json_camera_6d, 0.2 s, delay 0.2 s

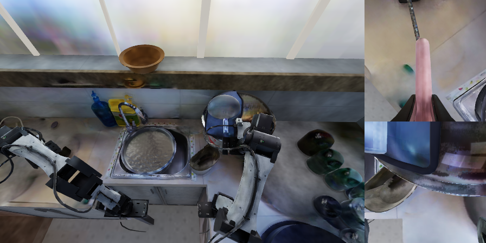R 227 107 645, -1 18 98, 100 3 1, 98. L -578 169 684, -21 45 87, 61 -64 47, 14. Camera 887, 0 -62 -79
{"right": {"position": [0.227, 0.107, 0.645], "rotation": [0.030, -0.984, 0.178, 0.999, 0.032, 0.007], "gripper": 0.098}, "left": {"position": [-0.578, 0.169, 0.684], "rotation": [-0.765, -0.629, 0.140, 0.610, -0.637, 0.470], "gripper": 0.014}}

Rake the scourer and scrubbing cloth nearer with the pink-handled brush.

{"right": {"position": [0.227, 0.107, 0.645], "rotation": [0.030, -0.984, 0.178, 0.999, 0.032, 0.007], "gripper": 0.098}, "left": {"position": [-0.562, 0.191, 0.685], "rotation": [-0.779, -0.601, 0.178, 0.602, -0.640, 0.478], "gripper": 0.000}}
